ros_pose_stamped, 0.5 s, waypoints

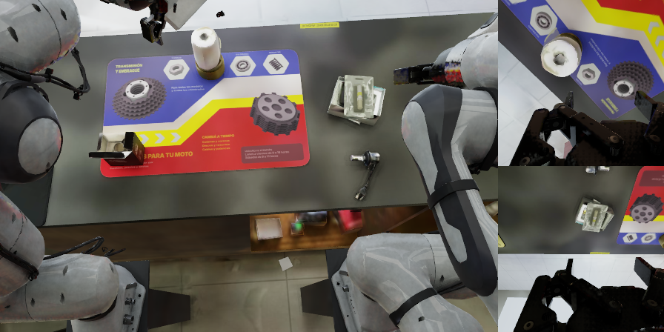R 352 -386 388, 47 -1 -88, -2 100 -2, 88. L 616 136 229, 5 3 -100, -78 62 -2, 88. Camera -49 -32 1054, 33 -1 -94, -6 -100 -1
right_pose: {position: {x: 0.3515, y: -0.3858, z: 0.3877}, orientation: {x: -0.015, y: 0.969, z: -0.008, w: 0.245}}
right_gripper: {position: 0.0878}
left_pose: {position: {x: 0.6156, y: 0.1361, z: 0.2286}, orientation: {x: -0.434, y: 0.900, z: 0.004, w: 0.031}}
left_gripper: {position: 0.0878}

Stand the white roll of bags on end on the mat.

left_pose: {position: {x: 0.6665, y: 0.0888, z: 0.1942}, orientation: {x: -0.503, y: 0.864, z: 0.005, w: -0.009}}
